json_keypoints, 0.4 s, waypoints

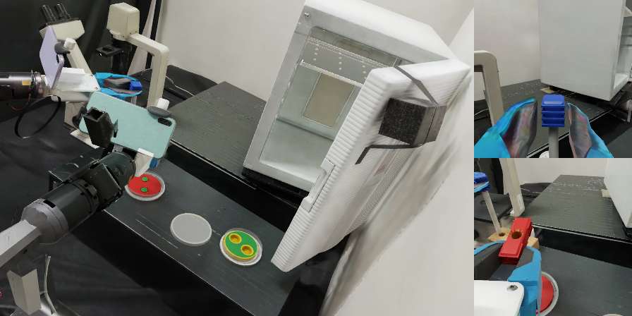R 336 -192 276, 92 21 -34, 22 -97 -2, 24. L 461 -60 320, 79 -61 3, -61 -79 -1, 24. Camera -268 -525 775, 81 18 -56, 39 -87 29
{"right": {"points": [226.6, -217.9, 317.1, 331.5, -170.5, 276.7, 341.3, -213.7, 275.7]}, "left": {"points": [366.1, 13.9, 317.1, 447.5, -76.9, 320.2, 474.2, -42.5, 320.8]}}

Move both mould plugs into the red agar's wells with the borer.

{"right": {"points": [226.7, -217.9, 317.3, 334.4, -182.4, 276.6, 338.8, -201.9, 276.2]}, "left": {"points": [366.3, 13.4, 301.5, 450.9, -73.2, 304.4, 470.8, -47.7, 304.8]}}
